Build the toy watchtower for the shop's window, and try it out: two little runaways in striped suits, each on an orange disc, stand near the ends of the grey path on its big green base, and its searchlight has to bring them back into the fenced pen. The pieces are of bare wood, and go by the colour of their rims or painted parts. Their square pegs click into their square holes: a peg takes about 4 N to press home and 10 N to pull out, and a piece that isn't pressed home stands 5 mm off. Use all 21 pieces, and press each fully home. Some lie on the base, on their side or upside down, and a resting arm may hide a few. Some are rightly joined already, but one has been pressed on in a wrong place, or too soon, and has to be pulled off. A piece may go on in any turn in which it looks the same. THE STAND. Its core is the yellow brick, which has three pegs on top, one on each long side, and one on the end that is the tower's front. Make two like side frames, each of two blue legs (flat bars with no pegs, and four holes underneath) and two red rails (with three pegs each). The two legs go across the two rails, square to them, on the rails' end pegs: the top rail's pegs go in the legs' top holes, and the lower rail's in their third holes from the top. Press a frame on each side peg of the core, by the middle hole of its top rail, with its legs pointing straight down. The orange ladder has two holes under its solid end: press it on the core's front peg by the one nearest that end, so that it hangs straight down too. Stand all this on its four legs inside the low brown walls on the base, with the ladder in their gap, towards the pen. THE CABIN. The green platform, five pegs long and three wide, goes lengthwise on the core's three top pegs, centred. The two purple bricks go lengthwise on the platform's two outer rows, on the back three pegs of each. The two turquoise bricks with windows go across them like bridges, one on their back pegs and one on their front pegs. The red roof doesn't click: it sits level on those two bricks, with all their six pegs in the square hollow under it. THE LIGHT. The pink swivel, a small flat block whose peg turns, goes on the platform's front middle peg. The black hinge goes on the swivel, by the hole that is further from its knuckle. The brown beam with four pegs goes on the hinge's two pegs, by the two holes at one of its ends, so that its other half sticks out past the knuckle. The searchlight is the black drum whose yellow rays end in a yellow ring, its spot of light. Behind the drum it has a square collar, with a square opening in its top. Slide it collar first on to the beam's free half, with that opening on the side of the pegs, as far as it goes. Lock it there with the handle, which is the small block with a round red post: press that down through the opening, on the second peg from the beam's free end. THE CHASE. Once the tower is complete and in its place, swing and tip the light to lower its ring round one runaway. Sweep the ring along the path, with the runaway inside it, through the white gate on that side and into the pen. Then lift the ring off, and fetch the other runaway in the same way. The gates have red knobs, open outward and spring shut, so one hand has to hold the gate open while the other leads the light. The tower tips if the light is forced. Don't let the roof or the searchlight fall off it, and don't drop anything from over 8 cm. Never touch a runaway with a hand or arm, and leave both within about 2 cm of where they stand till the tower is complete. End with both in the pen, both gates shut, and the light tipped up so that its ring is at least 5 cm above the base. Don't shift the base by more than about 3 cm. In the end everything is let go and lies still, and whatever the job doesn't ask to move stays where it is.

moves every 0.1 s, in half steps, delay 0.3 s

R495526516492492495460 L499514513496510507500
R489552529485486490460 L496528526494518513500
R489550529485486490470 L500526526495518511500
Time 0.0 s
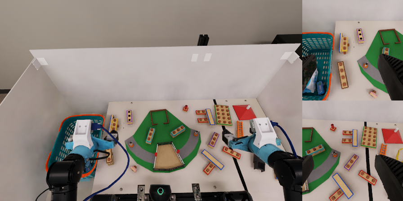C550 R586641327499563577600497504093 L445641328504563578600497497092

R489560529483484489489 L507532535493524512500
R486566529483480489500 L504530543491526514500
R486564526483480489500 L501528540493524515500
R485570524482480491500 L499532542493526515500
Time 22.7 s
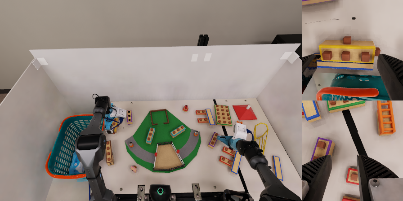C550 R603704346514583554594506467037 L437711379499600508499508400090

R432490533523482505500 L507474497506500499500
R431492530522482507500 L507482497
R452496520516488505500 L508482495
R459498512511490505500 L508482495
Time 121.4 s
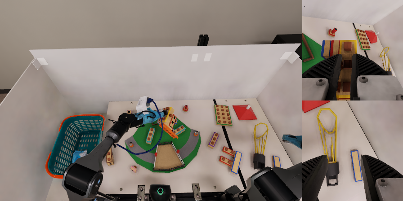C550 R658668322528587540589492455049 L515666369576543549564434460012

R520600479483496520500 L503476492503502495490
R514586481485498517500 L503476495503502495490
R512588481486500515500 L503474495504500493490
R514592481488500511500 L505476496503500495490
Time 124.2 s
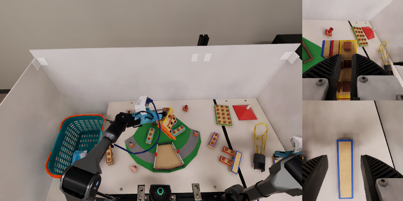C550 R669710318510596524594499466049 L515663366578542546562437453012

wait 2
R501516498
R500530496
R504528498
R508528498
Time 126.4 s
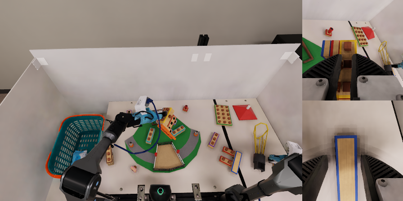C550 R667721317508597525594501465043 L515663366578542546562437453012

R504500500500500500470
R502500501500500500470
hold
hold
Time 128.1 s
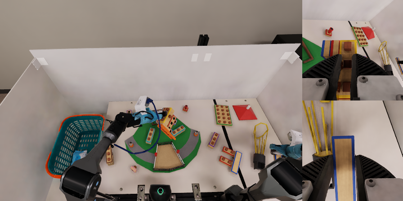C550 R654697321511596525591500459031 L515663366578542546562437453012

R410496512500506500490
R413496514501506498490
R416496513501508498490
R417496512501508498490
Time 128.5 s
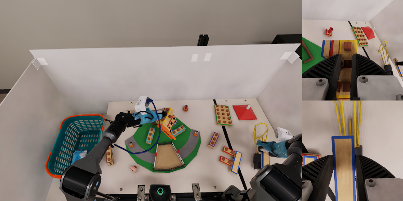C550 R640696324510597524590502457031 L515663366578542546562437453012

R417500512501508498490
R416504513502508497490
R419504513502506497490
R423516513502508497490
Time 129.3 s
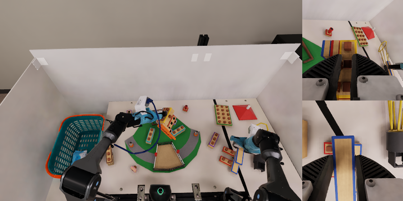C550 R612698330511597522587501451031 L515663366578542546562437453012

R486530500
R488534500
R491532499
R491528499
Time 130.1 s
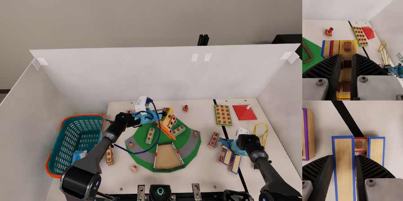C550 R603708331513597522585501447031 L515663366578542546562437453013

R495518497
R498512496
R498506496
R500504496
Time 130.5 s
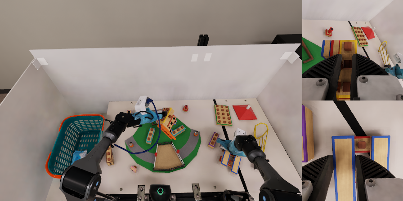C550 R602711332513597522584501446031 L515663366578542546562437453013

R500502496
R500502496
R500502496
R500502496
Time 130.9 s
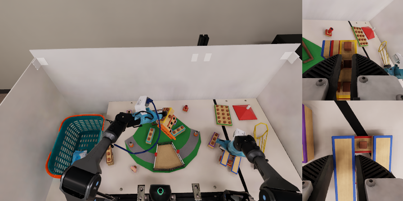C550 R602712332513597522584501446031 L515663366578542546562437453013

hold
hold
hold
hold
R498502503502502501490
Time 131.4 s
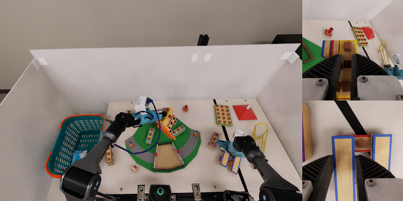C550 R602712331514597521585500447031 L515663366578542546562437453013

R499508506
R499508506
R501508503
R500506500
R499506497
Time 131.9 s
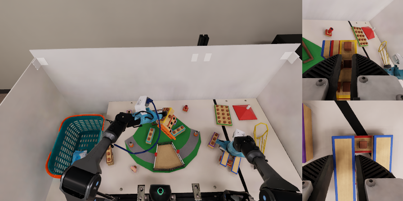C550 R602712332514596523584501446031 L515663366578542546562437453013

R499506497
R499506497
R501504498
hold
hold
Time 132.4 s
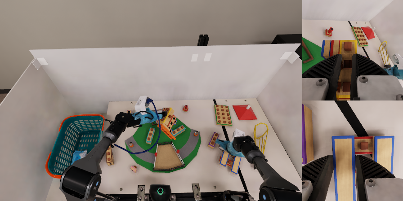C550 R602713332514596523584501446031 L515663366578542546562437453013

hold
R501504498499502502490
R499506497
R499508497
R501508498
R501506498
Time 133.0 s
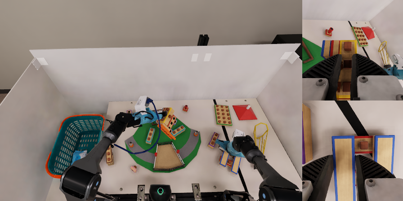C550 R602713332514597522584500446031 L515663366578542546562437453013

R501504498
R496504495
R492504495501502503490
R500504493500502500490
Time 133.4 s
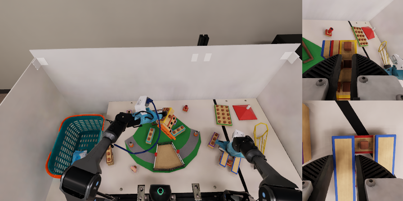C550 R602714332513597522584501446031 L515663366578542546562437453013

R509502494499502497490
R506504499
R499508502502502501490
R492528479493500503490
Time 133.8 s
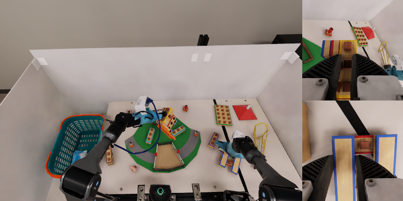C550 R601715331513597522584500446031 L515663366578542546562437453012

R490546456485500502490
R488552443483500501490
R488562422474502507490
R485568403466504512490
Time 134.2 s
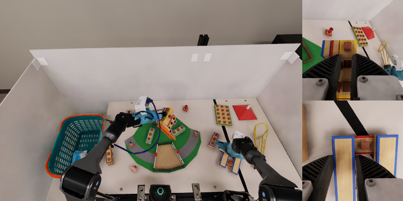C550 R602716331514596522584500446031 L515663366578542546562437453012

R484564412461504513490
R484562419455504512490
R483560418455504505490
R483558418461504499490
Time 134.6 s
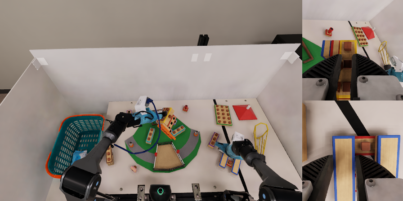C550 R602717331514596525585502447031 L515663366578542546562437453013

R488540443474504500490
R494522468486504503490
R496506491497504505490
R499490513506502506490
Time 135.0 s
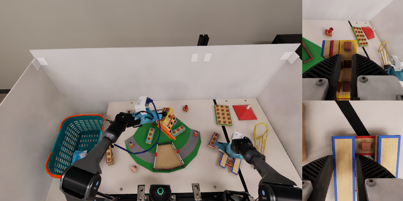C550 R602717331515596522584499446031 L515663366578542546562437453012

R499496506501502506490
hold
hold
hold
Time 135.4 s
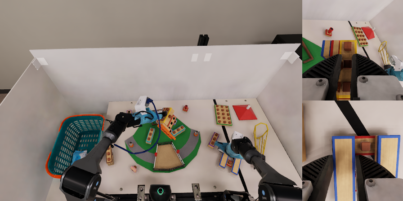C550 R602717331515597521584499446031 L515663366578542546562437453012

hold
hold
hold
hold
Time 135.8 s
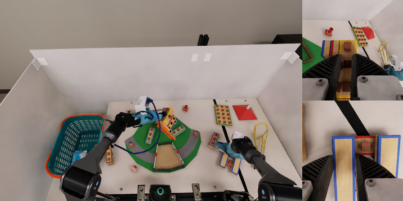C550 R602717331514597521584500446031 L515663366578542546562437453012

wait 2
R498496503503500499490
R499492506
R499468506507494500490
R497444508512488500490
R485432509519474500490
R478428512526466500490
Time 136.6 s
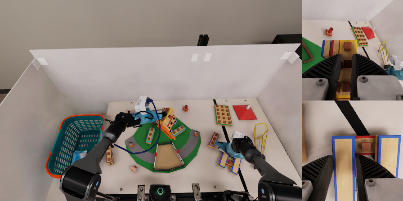C550 R602717331513597521584500446031 L515663366578542546562437453012

R458428514530458498490
R441428515530456498490
R429430512529456499490
R424434512529458499490
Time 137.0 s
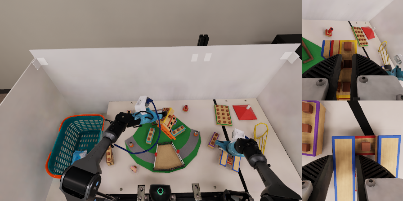C550 R598709333507595531590507458031 L515663366578542546562437453012

R426436513531458500490
R430436513531458500490
R432436514532458499490
R433434517533458500490
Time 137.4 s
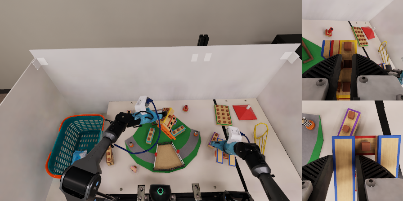C550 R587699335497589545597513481031 L515663366578542546562437453012

R433432520536458499490
R433430520538458500490
R432426521538458500490
R432424521539458501490
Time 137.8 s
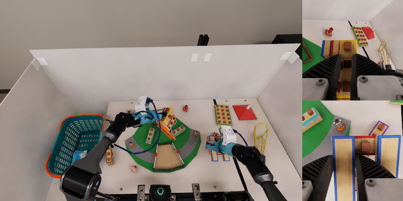C550 R575692336484583554599515506031 L515663366578542546562437453012

R432422521539458501490
R432422521539458501490
R432422519539460501490
R432424519538460503490
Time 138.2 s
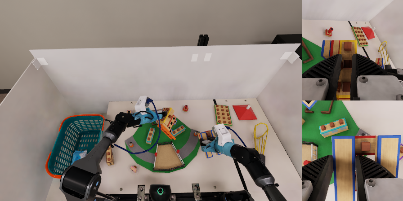C550 R564685338469574560594515531031 L515663366578542546562437453012

R432426519537460502490
R431428516535458501490
R423424518535458501490
R414420517534458502490
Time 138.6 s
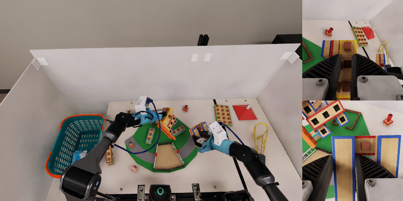C550 R552677341453563562584510554031 L515663366578542546562437453012

R422432512531460503490
R438446508528466504490
R453458504524472503490
R468468499518480502490
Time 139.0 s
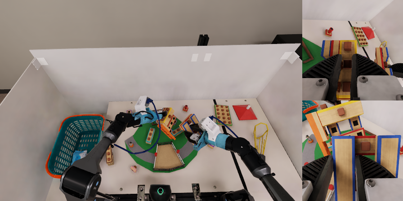C550 R540668344438552558569501573031 L515663366578542546562437453012

R474476500516484501490
R478482501513486501490
R478486501513486501490
R478486501512486503490
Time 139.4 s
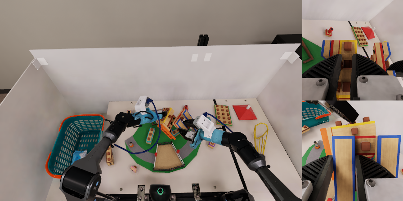C550 R533664346430546554559494581031 L515663366578542546562437453012

R481488500512486503490
R481490500511486502490
R483490497509488501490
R492488495506494501490
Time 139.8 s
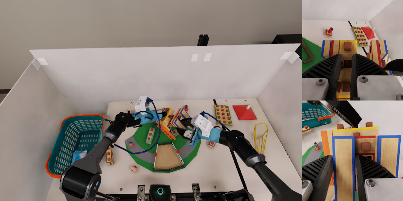C550 R531665348427544553554491583031 L515663366578542546562437453012

R495484492506496501490
R495482492506496501490
R496482491504496500490
R496484491
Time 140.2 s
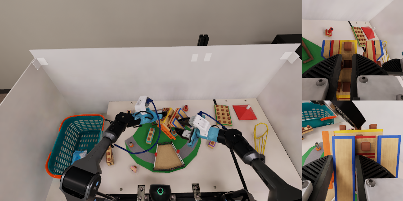C550 R529666349425543551551489585031 L515663366578542546562437453012

R495484492
R497486493
R498488496
R499494497
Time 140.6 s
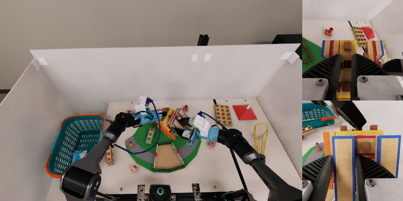C550 R529666349424542550550489586031 L515663366578542546562437453012

hold
hold
hold
R494500501
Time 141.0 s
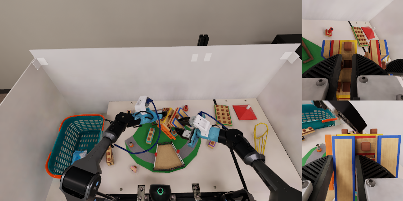C550 R529664348424541550550487586031 L515663366578542546562437453012

R488498500502498501490
R485498502
R490502505
R492504509
R495508511
R497510512
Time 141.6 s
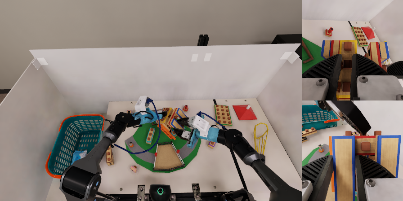C550 R527663347423541549548487587031 L515663366578542546562437453012

R497510512
R497512512
R498512511
R499510509
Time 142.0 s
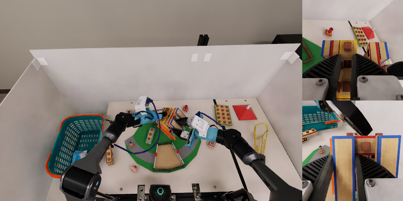C550 R526663347423540549548486587031 L515663366578542546562437453012

R500508507
R501508506
R500508504
R501506503
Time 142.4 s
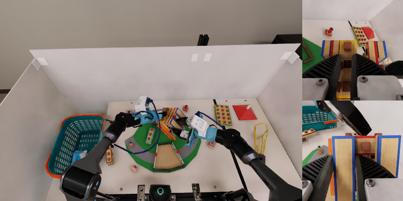C550 R526664348423540549548486586031 L515663366578542546562437453012

R500506500
R501504498
R501504498
hold
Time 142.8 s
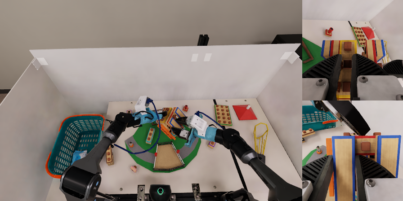C550 R526664349423540550549486586031 L515663366578542546562437453012

hold
hold
hold
hold
R506498499
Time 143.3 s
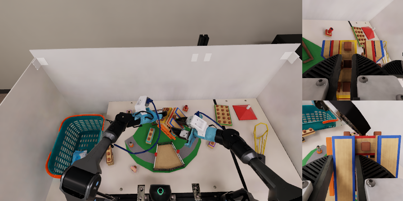C550 R526665349423541550549487586031 L515663366578542546562437453012

R511496497501500503490
R511494497
R505494496
R498494496
R493494496
R493496496
R494498499
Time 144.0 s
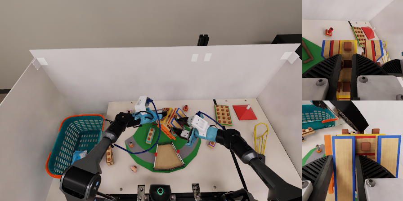C550 R527665349424541550550488586031 L515663366578542546562437453012

R493500500
R494500501
hold
hold
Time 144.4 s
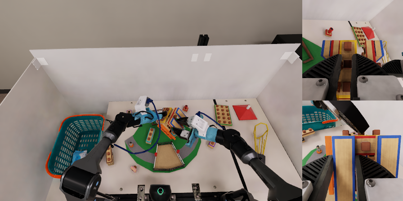C550 R526665349423540550550487586031 L515663366578542546562437453012

hold
hold
hold
hold
R499500502
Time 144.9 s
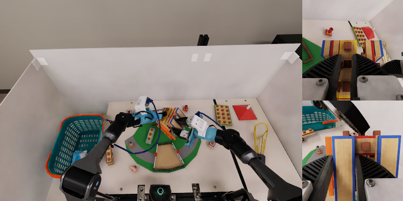C550 R526665349423540550550487586031 L515663366578542546562437453012

R498500503
hold
hold
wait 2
R499498502
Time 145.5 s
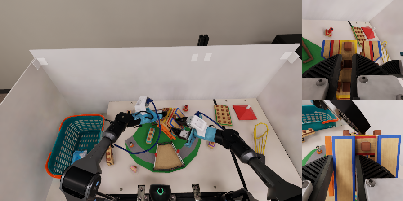C550 R526666349423540550549488586031 L515663366578542546562437453012

R498498503
R498500503
hold
R499500502
R497500501
R497502501
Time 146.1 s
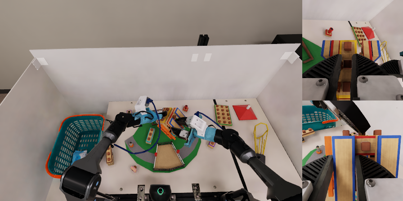C550 R525666350423540550549487586031 L515663366578542546562437453012

R497502501
R496504502
R496504502
R496504502
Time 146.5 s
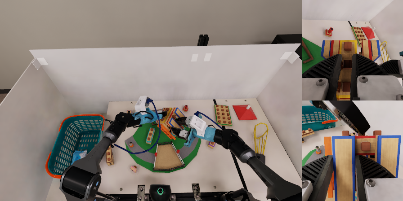C550 R525666350423540550550487586031 L515663366578542546562437453012

R496504502
R497504501
hold
hold
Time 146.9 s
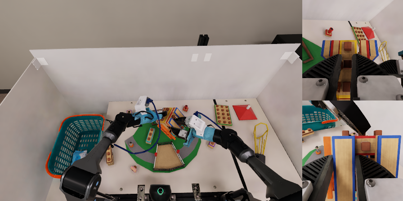C550 R525666350423540550550487586031 L515663366578542546562437453012

hold
R498528499494498499490 L512492489499504497490
R498554496491498499490 L524486480499508494490
R500566493486494496490 L528480475500510493490
